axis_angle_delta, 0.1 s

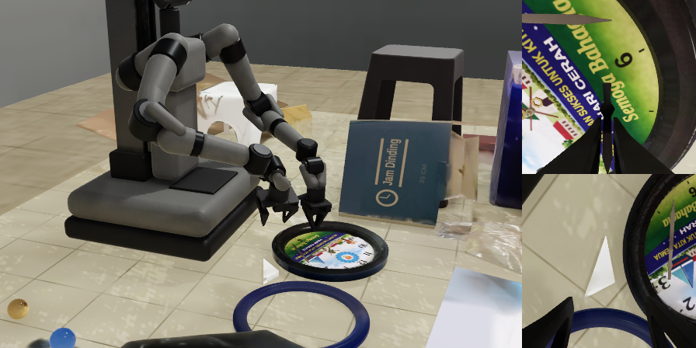R 369 -156 169, -23 26 -94, 76 65 0, 59. L 429 56 67, 0 -1 -100, -65 76 -1, 10. Camera 894 -1642 881, -33 88 -34, 93 35 0

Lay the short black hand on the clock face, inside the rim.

right position: 0.0 0.0 0.0; gripper: 6.0
left position: 0.1 -0.1 -0.6; rotation: -0.70 -0.49 0.53 0.1; gripper: 0.4
